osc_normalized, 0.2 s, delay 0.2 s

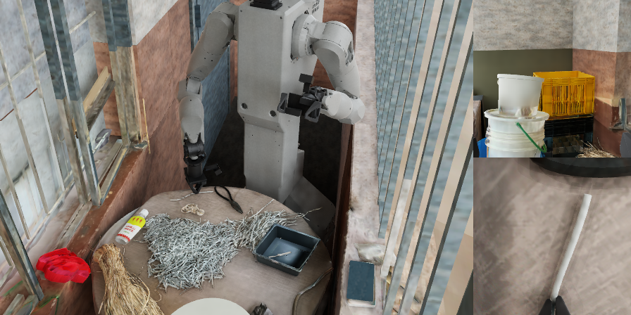R 321 -179 13, -1 0 -100, 67 74 -1, 2. L 363 226 508, 97 0 23, 0 -100 0, 89. Camera 1737 765 1336, -73 -39 -56, -47 88 0

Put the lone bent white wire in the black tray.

[-0.004, -0.002, 0.001, -0.003, 0.003, 0.000, 0.98, 0.000, 0.000, 0.000, 0.000, 0.000, 0.000, -0.98]
